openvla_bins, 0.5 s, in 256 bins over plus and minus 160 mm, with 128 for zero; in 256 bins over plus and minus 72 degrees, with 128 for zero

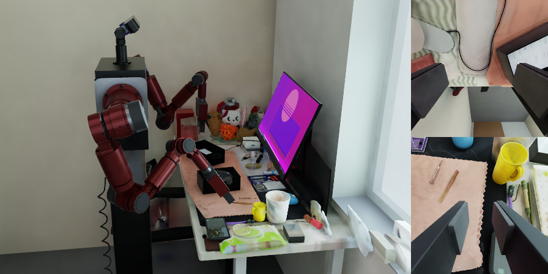R 90 234 1708, 56 74 37, 24 29 -93, 28. L -25 -52 2350, -3 94 34, 14 34 -93, 78. Camera 882, 0 -94 -34

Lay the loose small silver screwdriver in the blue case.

167 114 217 124 129 181 87 128 128 128 128 128 128 254
